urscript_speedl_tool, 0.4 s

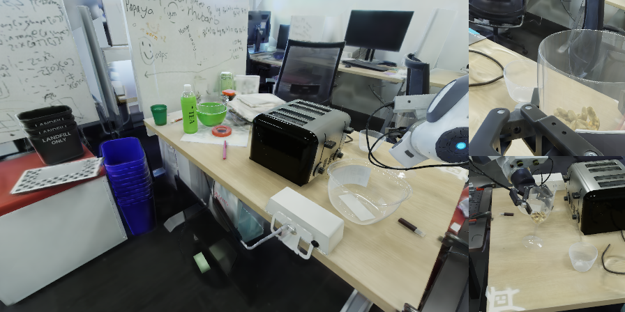R 562 302 649, 42 32 85, 90 -20 -38, 80. Camera 468, 2 54 84, 100 -3 0

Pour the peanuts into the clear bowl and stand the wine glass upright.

speedl(in_tool([-0.060, -0.040, -0.226, -0.06, -0.02, -0.85]), a=5)
rq_move(142)
